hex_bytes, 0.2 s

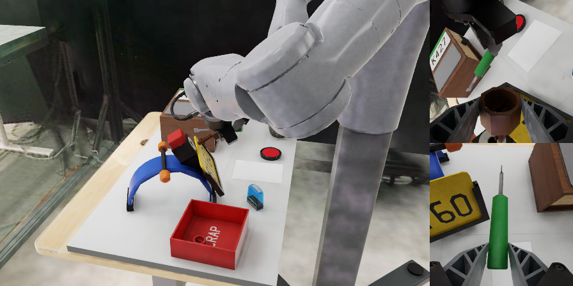R 57 513 995, -43 88 19, 28 -7 96, 20. L 7 471 895, 5 72 69, 49 59 -65, 42. Camera 680, 0 49 87, 100 0 0

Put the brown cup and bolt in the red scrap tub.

7DA86B9C37808B6926FFF6FE9056947D081C6ACFFF
